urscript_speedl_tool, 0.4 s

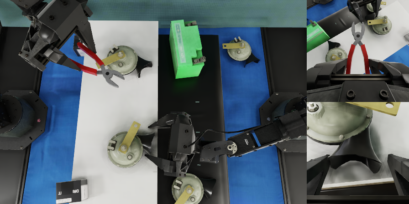R -9 612 75, -86 49 12, 12 -3 99, 67. L -149 462 235, 42 86 -29, -55 -1 -84, 46. Camera 811, 0 96 28, 100 0 0

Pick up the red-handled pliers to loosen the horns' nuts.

speedl(in_tool([-0.004, 0.002, -0.066, -0.01, -0.01, 0.00]), a=5) # right
rq_move(1) # right
speedl(in_tool([0.000, 0.000, 0.000, 0.00, 0.00, 0.00]), a=5) # left
rq_move(91) # left
